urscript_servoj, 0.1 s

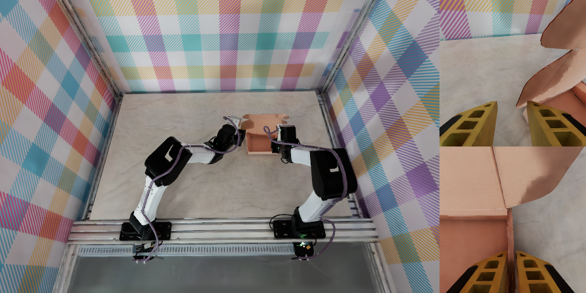R joints 6 96 40 7 4 5, 391 -276 33, 65 -1 -76, -1 -100 0, 6. L joints -45 126 73 30 -13 -16, 443 -86 84, 79 -47 -39, -44 -88 17, 32. Camera -162 0 963, 50 0 -86, -1 -100 -1
servoj([0.1125, 1.6724, 0.6991, 0.1182, 0.0768, 0.0936]) # right
rq_move(238) # right
servoj([-0.7871, 2.1959, 1.2754, 0.5201, -0.2293, -0.2811]) # left
rq_move(167) # left

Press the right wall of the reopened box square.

rq_move(247) # right
servoj([-0.8104, 2.1616, 1.2196, 0.5336, -0.2536, -0.2904]) # left
rq_move(165) # left
